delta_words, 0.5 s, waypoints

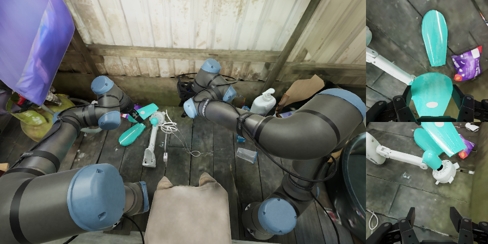R -13 835 573, -44 89 -11, -20 2 98, 67. L -241 822 531, 19 97 17, -66 0 75, 75. Camera 983, -1 86 52, 100 1 0

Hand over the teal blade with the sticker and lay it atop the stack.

R right 10 up 4 near 1 tipaway 0 close 1 L left 26 down 18 near 7 tipaway 3 ccw 6 tipright 3 close 40
